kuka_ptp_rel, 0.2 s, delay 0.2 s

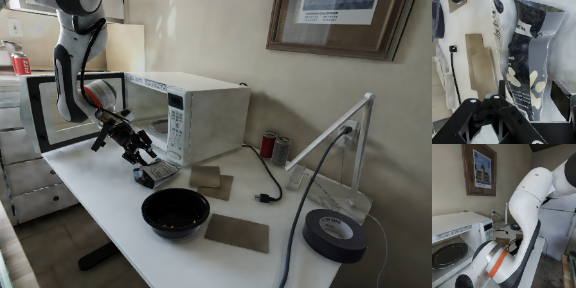R joints 17 42 21 -111 -72 101 63, 518 156 49, 30 -78 -55, -22 50 -84, 57. Camera 76 -520 454, 71 59 -37, 67 -74 10

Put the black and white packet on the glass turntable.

PTP_REL {A1 -0.12, A2 0.33, A3 -0.18, A4 -0.01, A5 -0.37, A6 0.31, A7 0.22}
GRIP(56.2)
